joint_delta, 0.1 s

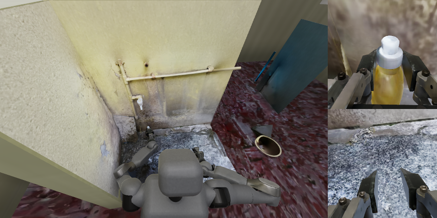R joints -57 13 -14 137 77 -8 49, 421 -213 253, 79 14 -59, 16 -99 -1, 32. L joints 27 -65 26 -75 -51 -1 -52, 720 219 187, 93 25 -27, 25 -97 -1, 30. Camera -127 62 1368, 70 -2 -72, -1 -100 1

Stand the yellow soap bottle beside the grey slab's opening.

R500500500500500500500501 L511521472496494493473470
